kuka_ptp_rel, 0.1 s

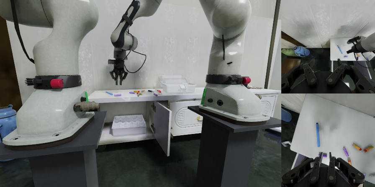R joints 42 25 1 -115 3 143 17, 450 123 414, 2 5 -100, 40 -92 -4, 28. L joints 5 -65 6 -162 2 125 7, 346 364 721, 48 1 -88, 1 -100 0, 88. Camera -405 121 498, 96 -19 -19, -19 -98 0

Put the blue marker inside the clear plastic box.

R: PTP_REL {A1 0.31, A2 1.74, A3 0.39, A4 2.27, A5 -0.41, A6 -0.93, A7 0.51}
L: GRIP(87.8)
